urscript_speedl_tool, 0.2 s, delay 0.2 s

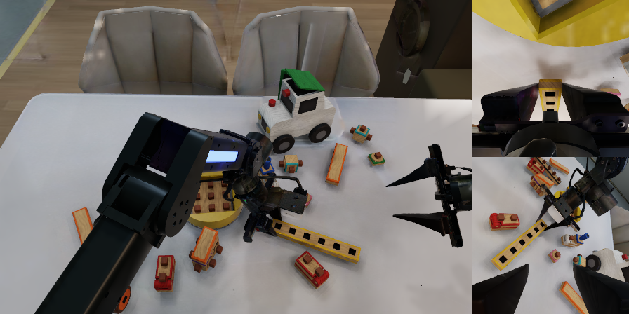R 284 525 340, -81 55 21, -21 -60 77, 51. L 87 689 379, 47 87 -17, 37 -1 93, 31. Camera 702, 0 76 64, 100 0 0

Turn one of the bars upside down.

speedl(in_tool([0.000, 0.000, 0.000, 0.00, 0.00, 0.00]), a=5) # right
rq_move(98) # right
speedl(in_tool([0.000, 0.000, 0.000, 0.00, 0.00, 0.00]), a=5) # left
rq_move(255) # left
